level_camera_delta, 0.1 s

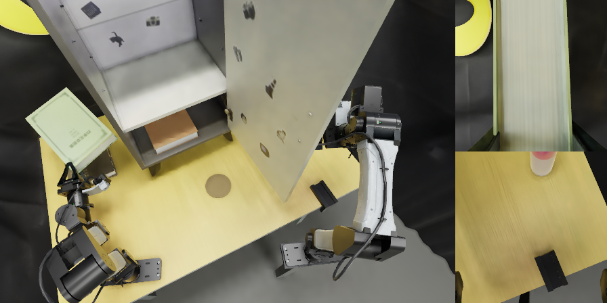R 297 669 425, -5 89 45, 100 2 7, 98. L -507 755 375, -31 -17 94, -1 98 18, 41. Camera 971, -1 87 50, 100 2 0

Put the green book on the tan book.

R500500500500500500501 L480519502493493503468
